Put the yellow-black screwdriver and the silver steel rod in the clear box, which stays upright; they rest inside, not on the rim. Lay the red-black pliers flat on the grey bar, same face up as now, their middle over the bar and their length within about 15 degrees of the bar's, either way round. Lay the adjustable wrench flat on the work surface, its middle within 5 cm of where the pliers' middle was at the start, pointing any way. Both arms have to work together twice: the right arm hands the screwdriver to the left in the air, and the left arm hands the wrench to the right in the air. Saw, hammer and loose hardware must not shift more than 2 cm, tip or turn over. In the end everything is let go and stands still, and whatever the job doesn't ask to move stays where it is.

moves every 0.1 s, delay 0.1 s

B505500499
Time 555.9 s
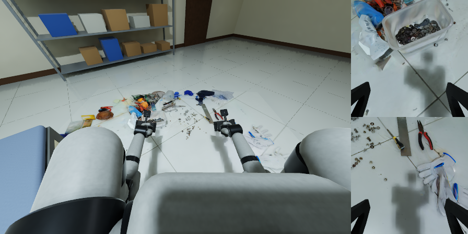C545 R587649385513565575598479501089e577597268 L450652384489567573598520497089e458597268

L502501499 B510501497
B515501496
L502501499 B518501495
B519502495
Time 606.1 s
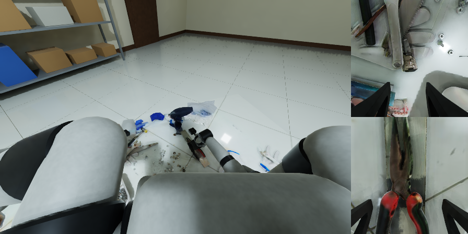C545 R534685355487595528589498546082e563606271 L412662333503600504582500442041e410561265

R498481499 L505501532501497501500
R498488498 L503500522
R499491497 L503507513500499500496
R499491497 L501514507
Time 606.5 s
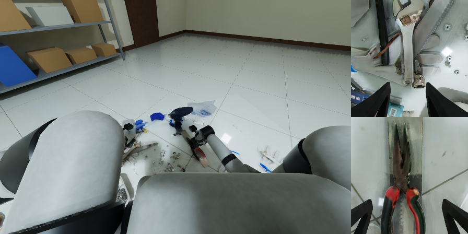C545 R534679355487595528589498546082e565606271 L414662344502600506583502444041e414567270

R498490498 L500516504
R498492498 L504513504
R498494498 L502510504
R498495498 L500508504
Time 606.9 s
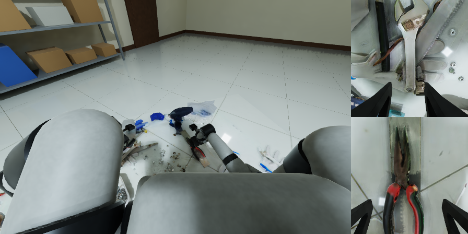C545 R533675355487595528589499546082e565606270 L414666346502600506583502444038e417570273

R499494498 L501509503
R499494499 L501509502
R499494499 L501509502499499500500
R498497498 L500507501
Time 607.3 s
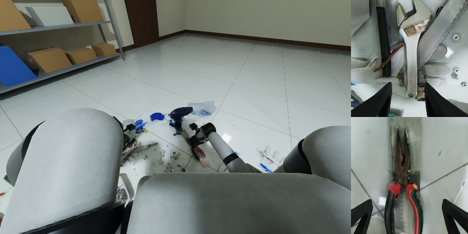C545 R534674355487595528589499546082e566606270 L414669347501600506583502445038e419572274

R498498499 L500504500
R498499499 L499502499
R499499499 L498503498
R498500498 L498503498
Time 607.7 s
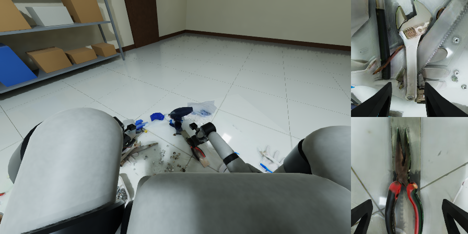C545 R533673355487595528589499546082e566606270 L415669348502600506583502445038e420573275

R498500498 L498503498
L499502498
hold
hold
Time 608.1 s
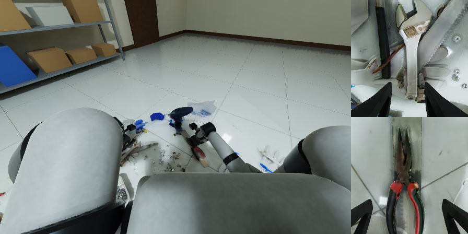C545 R533673355487595528589499546082e566606270 L415669347502600505584502445038e421574275

hold
L500516497
L501530495
L504533493499499499500
L505530496
L501527502
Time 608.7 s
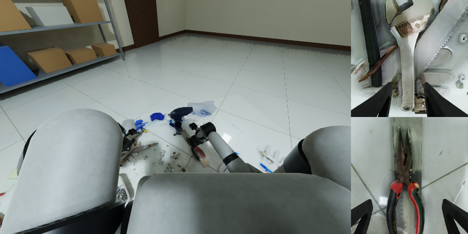C545 R533673355487595528589499546082e566606270 L415681345502600503584501445038e424578276

L501522503
L504517501
L503510502
L501507502
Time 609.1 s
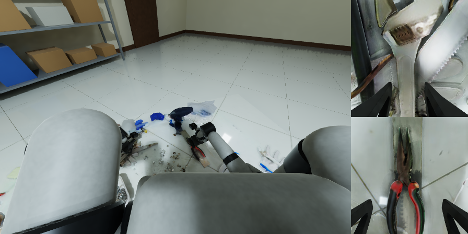C545 R533673355487595528589499546082e566606270 L415688345502600504584501445038e429582279

L499503502501499500462
L500501501501499500462
L500500502501500500477
L500500503501500500478
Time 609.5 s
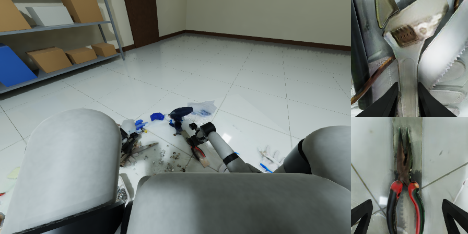C545 R533673355487595528589499546082e566606270 L415689345502600504584501445023e430583279

L501500503501500500478
L500500502
L499495502
L501490503
R500497499499500505500 L501478501500499499490
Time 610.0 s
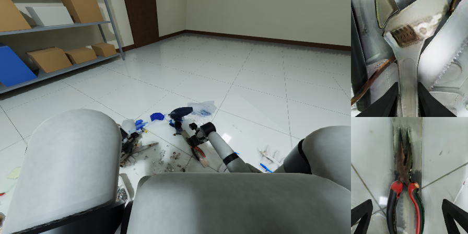C545 R533673355487595528589499546082e567606270 L417687346503600505584500446023e428581278

R499493498499501511500 L501467500
R499492498499501513500 L500462501500500499490
R501498497499500508500e512499497 L498476500
R498498497499500509495e513499497 L510484499500499495490
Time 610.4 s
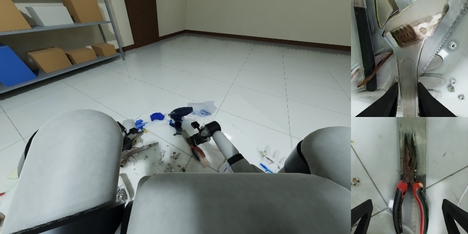C545 R532670353474593526588512545082e570605268 L417675346505600505584499446023e422577275

R501493500500500512495 L527487498500498489490
R501490502501500513500 L532486499500499487490
R500491499500501513500 L530486500499498487490
R497493496499500515500 L530487500499497486490
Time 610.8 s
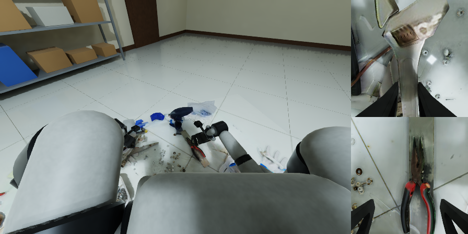C545 R532666353460588526586526545077e575605266 L429670345521598505584484448023e419575273

R497494497500500513500 L528490501500498487490
R500493499500500513494 L530490499500498486490
R497491497499500516494 L532489499499498485490
R499493498500501513500 L528491499499498487490
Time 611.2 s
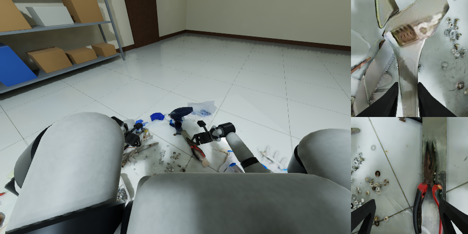C545 R531663352443578525579544544071e577605263 L441665345539592505581468451023e418575271

R499493498500501512500 L530490500500498487490
R496492497499500515500 L534487501500498484490
R499493499500500513500 L530490500500499486490
R500493499500500513495 L528490501500498487490
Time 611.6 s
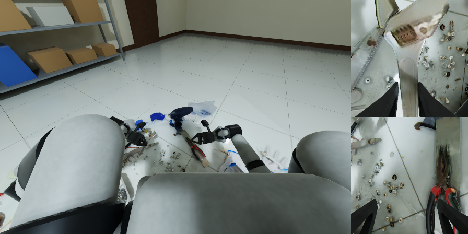C545 R530659351430567525570556543071e579605261 L451662344554584505576454454023e419577269

R499493496499500515495 L535487501500498484490
R501497497499501512500 L533488502500499486490
R501497497499501512500 L532489501500498486490
R498493497499500516500 L535487501500497483490
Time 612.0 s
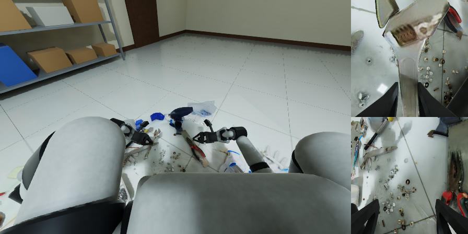C545 R530656350421556525560567543066e580605259 L461658344567574507569442456023e419579268

R501495498499501513500 L531489501501499486490
R502495498499501512495 L532489501501499486490
R499492497499501515495 L535486501500498483490
R500495498499501513500 L531487502500498485490
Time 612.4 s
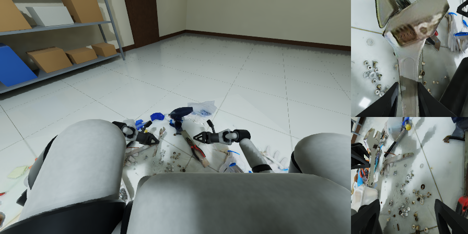C545 R529651349411537525544579541061e581606258 L474654344581558509556428459023e422584267

R501495498499501513500 L532487501500498485490
R500492498499500515500 L534485502501498484490
R501494499500501512500 L532486502501499485490
R500493499500501513494 L533485501501499485490
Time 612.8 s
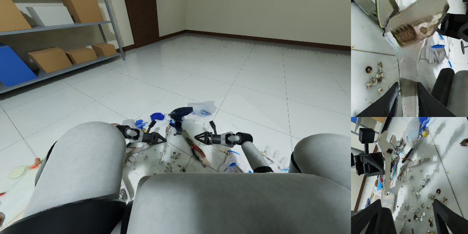C545 R529649348406523524531587539061e581606257 L486650344590543511543419461023e425589265

R500489499500501516494 L535484502501498484490
R500493499499501513500 L531486502500498485490
R500493499500501513500 L532486500500498485490
R499491499500501514500 L532487500500497485490
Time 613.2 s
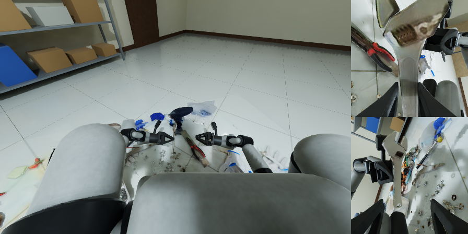C545 R528645347403505524514591539055e580606257 L498646344596526514529412462023e430594264

R500492499499501513500 L531487501500498485490
R501495501500501508500 L519492500500499491490
R501496501501501506494 L516492501500499492490
R501495501501501507494 L516493500500499492490
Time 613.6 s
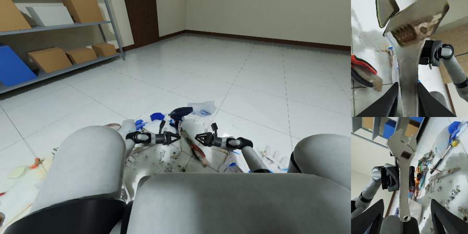C545 R528642346403494525503593538053e579607257 L505642345598514516519409462023e434598263

R501496501500501507500 L518492500500499492490
R501498501500501506500 L516494498500500493490
R501497501501501505500 L514495499500500494490
R501497501501501504500 L512495499499500494490
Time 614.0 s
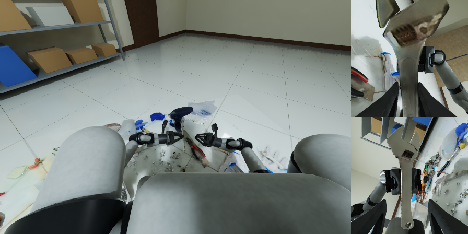C545 R528641346404487525497593537049e579607258 L511640345598507517513408462023e437599263

R501497501500501504500 L511495499499500494490
R501498501500501504500 L511495499500500494490
R501498500500501505500 L511495498500500494490
R501499500500501504500 L509496498500500495490
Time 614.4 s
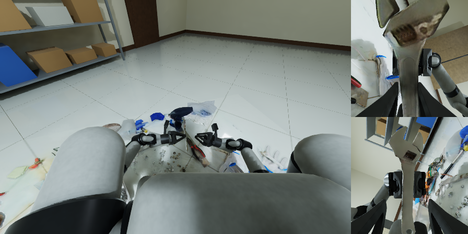C545 R528639346405483525493593537049e578607258 L514639345598502518509408463023e438600263

L506497499500500497490
L505498499
R501501501 L504498499
L503499499
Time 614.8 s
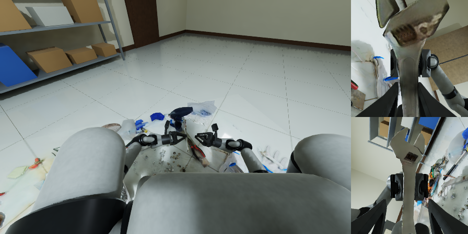C545 R528639346405481526492593537049e578607258 L514639345598501518508407463023e439601263

L503499499
L503499499
L503499499
hold
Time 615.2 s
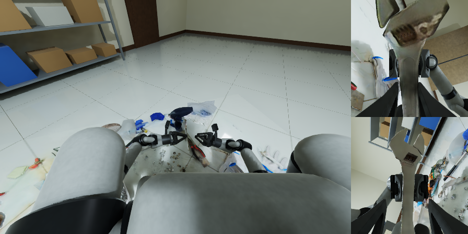C545 R528639346405481526492592537049e578607258 L515639344598500518507407463023e439601263

hold
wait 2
R487498504500501500500
R477495508499502500500
R473494509
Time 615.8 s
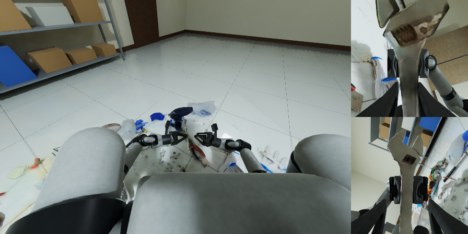C545 R525639348406481529493593537049e576608258 L515639344598500518507407463023e439601263

R481494505
R485497504
R486497504
R485497504
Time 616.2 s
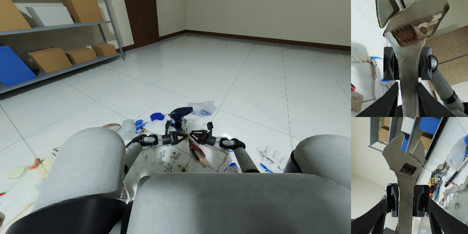C545 R519637350407480530492593537049e572609259 L515639344598500518506407463023e439601263

R487497504
R490497503500500499500
R493499501
R493499501
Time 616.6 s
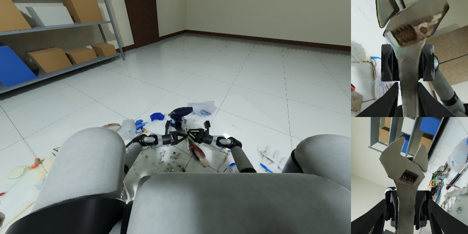C545 R516636351407480530492592537049e569610260 L515639344598500518506407463023e439601263

R492501500
R490500501
R492500501
R495501500499499499460
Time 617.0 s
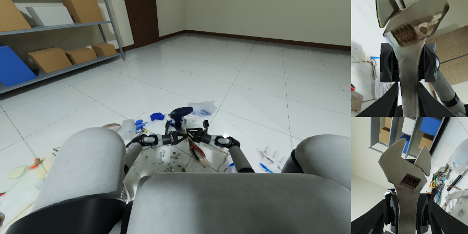C545 R513635352407479530491592537049e568610260 L515639344598500518506407463023e439601263

R497502500499499499460
R497502499499499499466
R497500499500499499474
R497500499500499499474 L499502500
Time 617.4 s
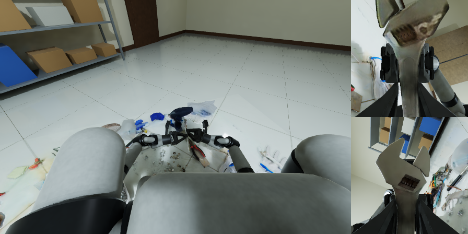C545 R513635352407480530492593537027e568610260 L515638344598499518506407463023e439601263

R497501499499499499474
R498501499
R498501499
hold
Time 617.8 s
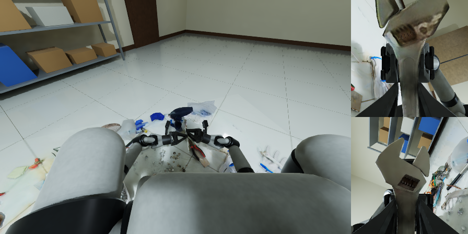C545 R513636352407480530492593536027e568610260 L515639344598499518506407463023e439601262

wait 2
L500501501500500500523
L500501501500500500523
L500501501500500500521
R504499503 L500502500500500500505
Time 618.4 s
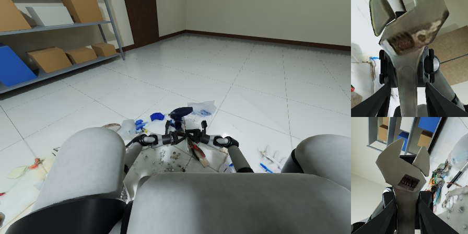C545 R511636351406482529492593535026e568610260 L515638344598499518506407463044e439601263

R503499502 L500502500
R502499502
R501500502
R515506499501500497490 L491501498
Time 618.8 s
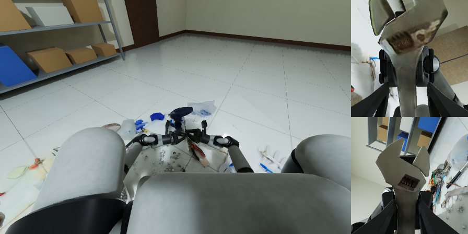C545 R512636351406482529493593535026e569610260 L515638345598499518506407463044e439601263

R528511498501500494490 L483501496
R532514497501501492490 L481504496
R524515502501501487490 L477502497
R517516505502500482490 L475502494
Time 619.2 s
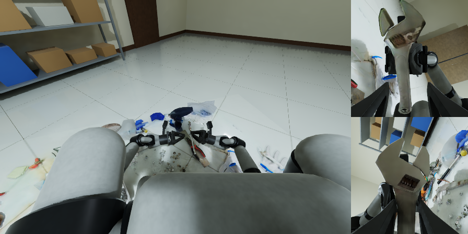C545 R522640351405491530503593536026e573608259 L510638344598498518505407462044e436599262

R517519509502500479490 L471503494
R518518509502500479490 L470503494
R518518509501501479490 L472502494
R517518508501500479490 L471502494
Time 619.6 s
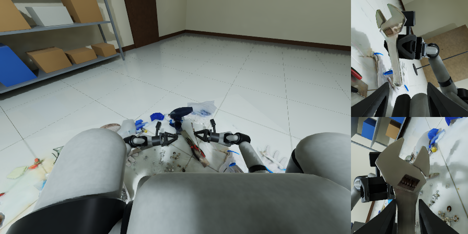C545 R528646354406514531526589538026e577607260 L500638342598498518505407463044e432597260

R516518508501500479490 L471502494
R516517508502500479490 L471503494
R517517508502500479490 L482503496
R518517507501500479490 L492504498
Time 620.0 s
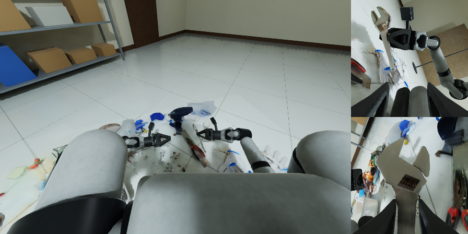C545 R535653358415542532553575540026e580605262 L489638340599499517505408462044e427594258

R518517508501501479490 L497503499
R518516509502501479490 L498503500
R518516508502500479490 L498502500
R519516508501500479490 L499502500
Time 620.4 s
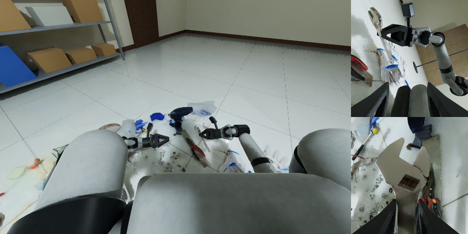C545 R541660360431564533572557540026e581603265 L489638339598499518506407463044e427593258

R520516509501501479490
R520517510502501479490
R521519509501501479490
R520519509501501479490
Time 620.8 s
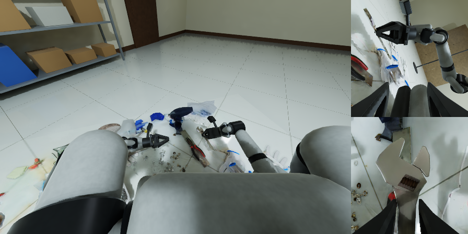C545 R548665364452580535585533541026e581602268 L489638339598499518506407463044e427593258

R520520510501501479490
R519520510502501480490
R513514506501501487490
R507513504501501493490
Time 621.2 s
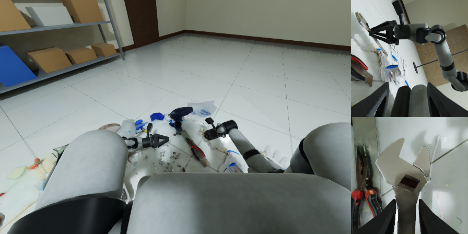C545 R554673366473590535591512540026e578601272 L489638339598499518506407463044e427593258

R506516504501501494490
R505517504501500494490
R503515502501500495490
R504510504502500495490
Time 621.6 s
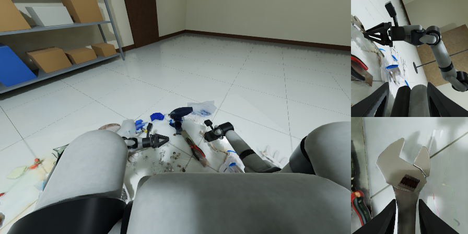C545 R555678366478591535592507540026e576601273 L489638339598499518506407463044e427593258

R504508504502500495490
R504508503501500496490
R504509502501500496490
R505509502501500496490
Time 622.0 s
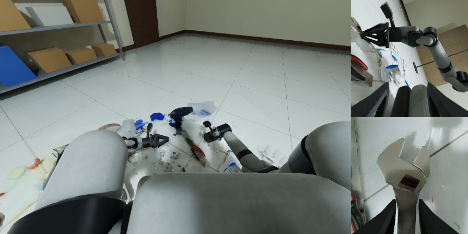C545 R556681367482591536592503540026e574601274 L489638339598499518506407463044e427593258

R503507503501500497490
R503504503
R503501503
R504500503
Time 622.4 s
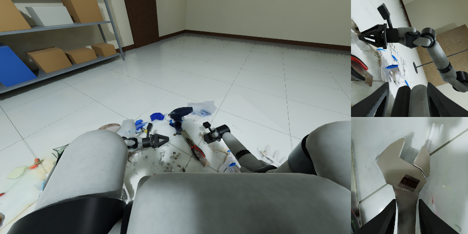C545 R556683367483592536592502540026e574601275 L489638339598499518506407463044e427593258

R504501502
R503501502
R502502500
R501502499
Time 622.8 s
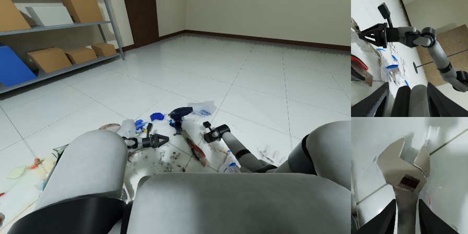C545 R557682368484591537592500540026e573601275 L489638339598499518506407463044e427593258

hold
R501502499
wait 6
R500511500
R500521500
R499520498
R497510502
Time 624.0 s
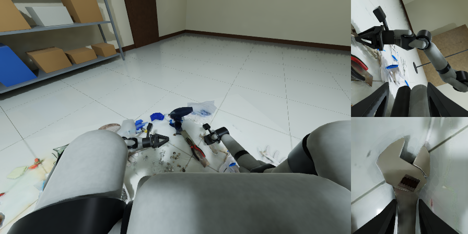C545 R557690365485592535592500540026e572601276 L489638339598499518506407463044e427593258

R498502507
R498501506
R498501503500500501524
R499500501500500500524
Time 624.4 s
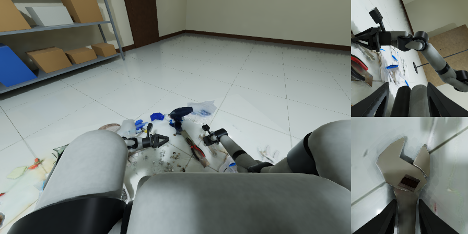C545 R557691367485592537592499540028e570601277 L489638339598499518506407463044e427593258

R499499503500500500521
hold
R498500500
R500502499
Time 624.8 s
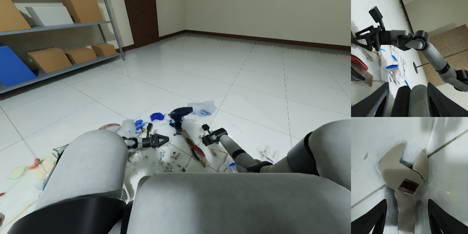C545 R556690368485592537591499540048e571600278 L489638339598499518506407463044e427593258

R501503498
R501489499
R500478498
R501468497
R501468493
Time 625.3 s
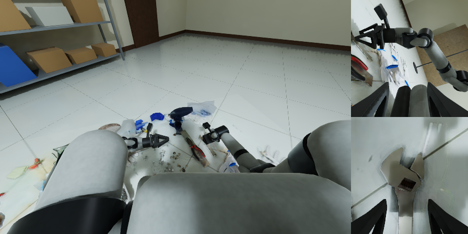C545 R556681369484591538592499540048e574601275 L489638339598499518506407463044e427593258

R501466484
R502462479
R501477486
R502496493
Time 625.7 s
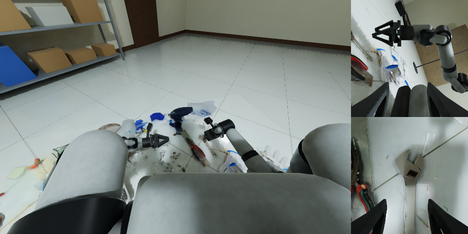C545 R555666364484591538591499541048e579601270 L489638340598499518506407463044e427593258

R502506495
R502505496
R501503498
R501502499
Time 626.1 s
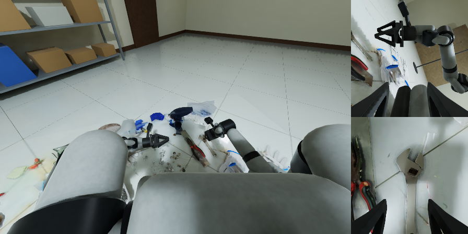C545 R556667363484591538591499540048e580602269 L489638339598499518506407463044e427593258

R500502499
hold
hold
hold
